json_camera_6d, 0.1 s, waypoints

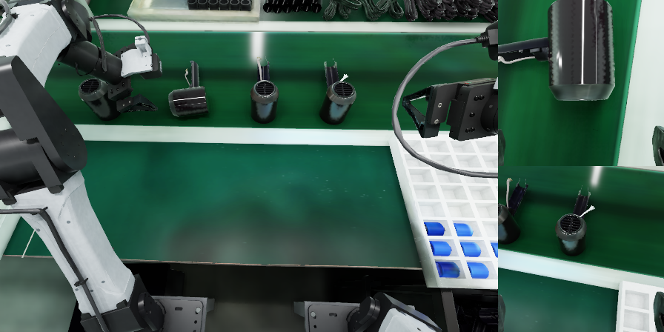R 287 -103 370, -13 -42 90, 98 -17 7, 98. L -240 -188 606, 47 13 87, 15 96 -22, 97. Camera 571, -1 -45 -89
{"right": {"position": [0.287, -0.103, 0.370], "rotation": [-0.122, -0.894, -0.432, 0.984, -0.167, 0.068], "gripper": 0.098}, "left": {"position": [-0.240, -0.188, 0.606], "rotation": [0.870, -0.233, -0.435, 0.149, 0.964, -0.219], "gripper": 0.097}}

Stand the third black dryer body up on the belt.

{"right": {"position": [0.287, -0.103, 0.371], "rotation": [-0.121, -0.896, -0.428, 0.984, -0.165, 0.067], "gripper": 0.098}, "left": {"position": [-0.220, -0.179, 0.646], "rotation": [0.872, -0.234, -0.431, 0.150, 0.964, -0.221], "gripper": 0.098}}
